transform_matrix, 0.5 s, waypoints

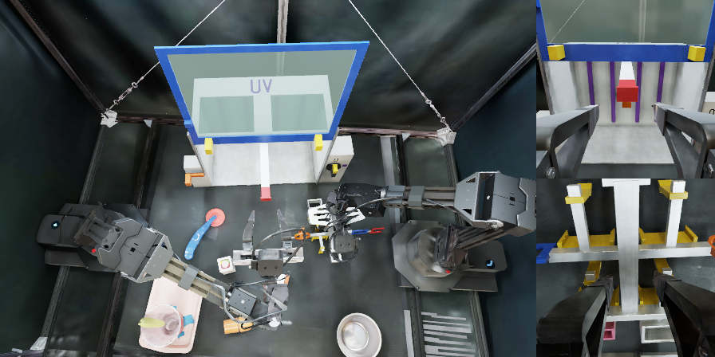R 70 -179 52, -9 0 -100, -15 99 1, 33. L 21 9 282, 100 10 1, 10 -100 1, 49. Camera -192 -4 1000, 39 2 -92, 6 -100 1
right matrix: -0.985 -0.150 -0.091 0.070 -0.150 0.989 -0.005 -0.179 0.091 0.009 -0.996 0.052; gripper: 0.033
left matrix: -0.012 0.096 0.995 0.021 0.007 -0.995 0.096 0.009 1.000 0.008 0.012 0.282; gripper: 0.049

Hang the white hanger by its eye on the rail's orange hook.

right matrix: -0.984 -0.141 -0.113 0.064 -0.139 0.990 -0.027 -0.184 0.116 -0.011 -0.993 0.039
left matrix: -0.012 0.095 0.995 0.021 0.009 -0.995 0.095 0.009 1.000 0.010 0.011 0.282; gripper: 0.050
